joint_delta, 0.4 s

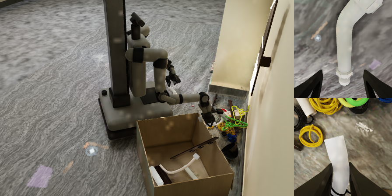R joints 5 14 10 -96 0 72 -13, 478 -325 83, 28 -4 -96, -10 -99 2, 23. L joints -14 47 -39 -84 -28 26 -54, 439 310 54, 0 -1 -100, -98 -20 0, 58. Torso joints 41. Base. Camera -381 -1557 1297, 25 79 -56, 95 -30 0

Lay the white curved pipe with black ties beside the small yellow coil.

R469511506559500467482477 L500499501501500499500499
